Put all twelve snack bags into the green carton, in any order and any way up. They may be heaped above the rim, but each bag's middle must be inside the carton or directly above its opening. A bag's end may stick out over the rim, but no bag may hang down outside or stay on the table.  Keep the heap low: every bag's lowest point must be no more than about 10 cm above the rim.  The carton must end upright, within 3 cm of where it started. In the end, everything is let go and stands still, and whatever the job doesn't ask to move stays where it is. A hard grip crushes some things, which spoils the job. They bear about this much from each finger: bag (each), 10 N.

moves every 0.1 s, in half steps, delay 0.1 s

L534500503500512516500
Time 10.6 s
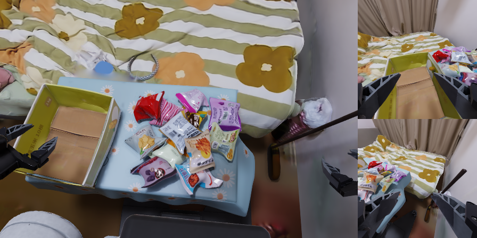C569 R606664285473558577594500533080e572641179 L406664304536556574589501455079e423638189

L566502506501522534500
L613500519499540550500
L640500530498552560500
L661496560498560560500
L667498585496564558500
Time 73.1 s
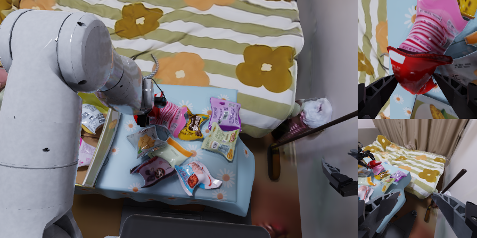C569 R606664285473558577594500533080e572641179 L469701338499597525505525403072e458560297

L462376476494480501500
L450362475494476501500
L446360475496474504500e443390422
L437364470496470504500e440402414
L439370466494468501500
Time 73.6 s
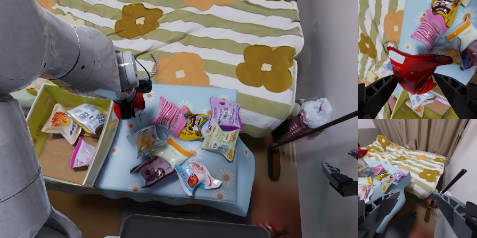C569 R606664285473558577594500533080e572641179 L457671331492598517525519405073e451539284

L412398453493460507500
L393422443495454510500
L378460428493448511500
L370482427495444514500e457486464
L371514423494446516500e457502490
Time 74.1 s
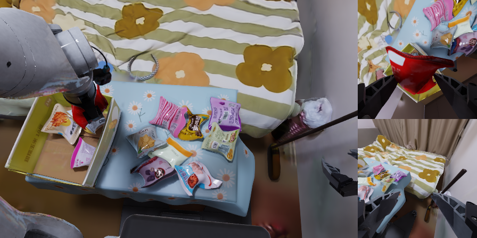C569 R606664285473558577594500533080e572641179 L427655314477597504564518426073e441528270

L379534426496448516500
L394572431494456516500
L407600439495462514500
L425622446497468512500
L432630453497472512500
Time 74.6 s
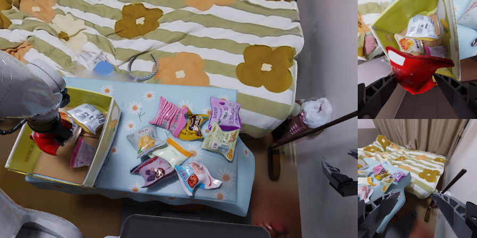C569 R606664285473558577594500533080e572641179 L403677300466594493584527453072e431541280

L442630456497476512500
L446628461497478510500e450622561
L472604475497488506500e460600540
L491580489
L502542500
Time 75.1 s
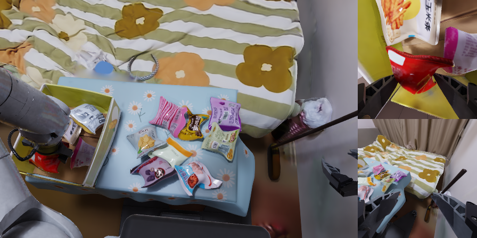C569 R606664285473558577594500533080e572641179 L395702294461591487587532463072e423561293

L500514498
hold
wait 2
L500500502500500500514
L500500502500500500507
L500500500500500500505
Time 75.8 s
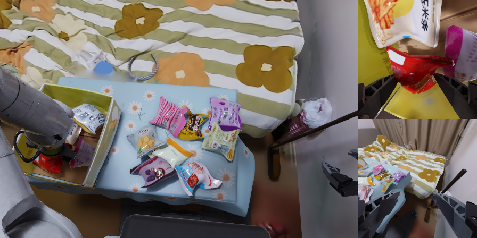C569 R606664285473558577594500533080e572641179 L394703294461591487587532463078e423564294

hold
hold
hold
L512472503
L524442506
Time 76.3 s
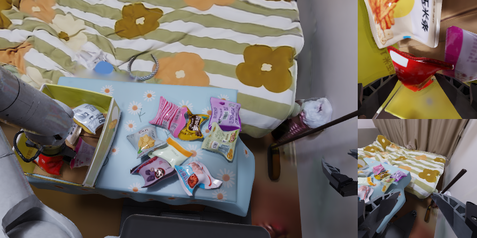C569 R606664285473558577594500533080e572641179 L395702293461591486587532463078e424560292

L519398512502500496500
L511368509505498492500
L550386521509496487500
L595418531512496483500
L629460539510498479500e513462467
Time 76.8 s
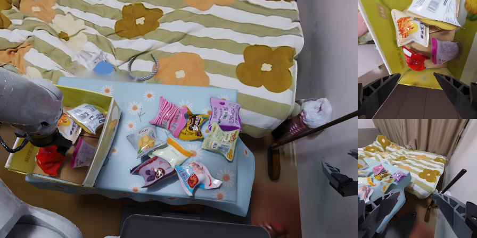C569 R606664285473558577594500533080e572641179 L408677297470595489591525467078e427542281

L641486542510498479500e513488493
L649498541510498481500
L647498540510498481500
L647500540508500481500
L645500542510500481500
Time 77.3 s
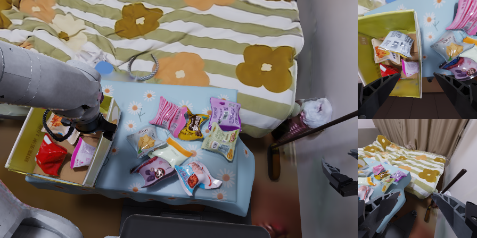C569 R606664285473558577594500533080e572641179 L444675307488599496596510473078e433539281

L647500540510498481500e521522528
L647500538508498481500e515528532
L649512541506498478500
L647524538508498481500
L639546536506498484500
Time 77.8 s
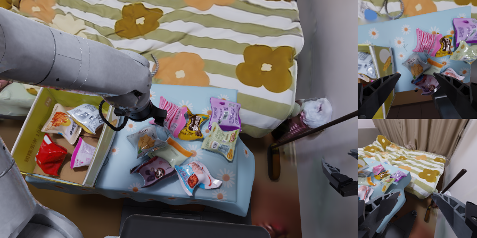C569 R606664285473558577594500533080e572641179 L485679318507600504597495477078e442550291

L633562533503500486500e524602565
L626574528503498488500e530612559
L622576524503498488500
L579570514501500492500
L538564506e506582521
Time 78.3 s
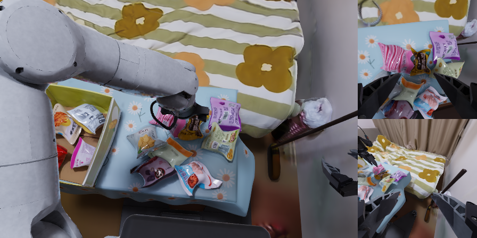C569 R606664285473558577594500533080e572641179 L511694324515599507596487477078e450568301

L510538505e487554513
L506514497
L504498502
hold
hold
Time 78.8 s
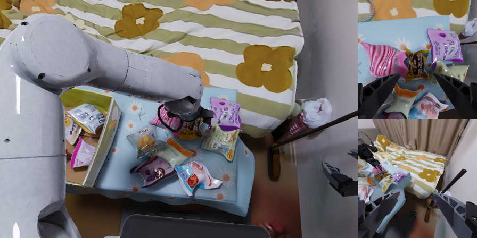C569 R606664285473558577594500533080e572641179 L512699324515599507596487477078e451578304

L504526504502502496495
L506550505505502494495
L504566498502502498494e489572507
L508566499500502500494e489580505
L510548497496498498494
L506532497
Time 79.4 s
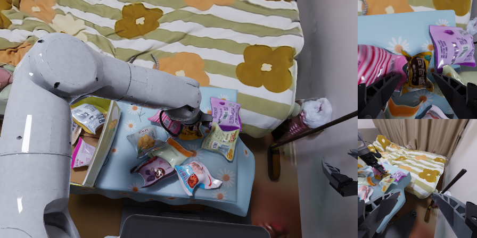C569 R606664285473558577594500533080e572641179 L514713326518598509596485476068e450589305

L504514500
L502506498e492514499
Le492510499
hold
hold
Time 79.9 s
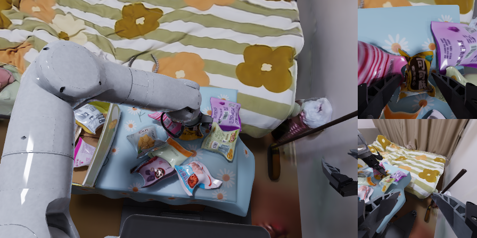C569 R606664285473558577594500533080e572641179 L514714326518598509596485476068e450593304

L500500498500500500495
L500500498500500500495
L500500500500500500493
L500500500500500500493
L500500500500500500493
